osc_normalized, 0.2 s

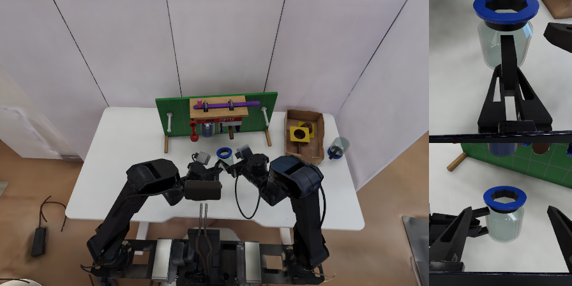R 354 -89 132, 76 53 -36, 56 -83 -4, 92. L 330 -31 76, 68 -59 -44, -49 -81 32, 13. Camera -170 -31 992, 57 2 -82, 3 -100 0

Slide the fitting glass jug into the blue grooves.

[0.053, -0.248, -0.007, -0.003, 0.096, -0.167, -0.94, 0.035, -0.024, 0.017, 0.028, -0.062, 0.032, 1.00]
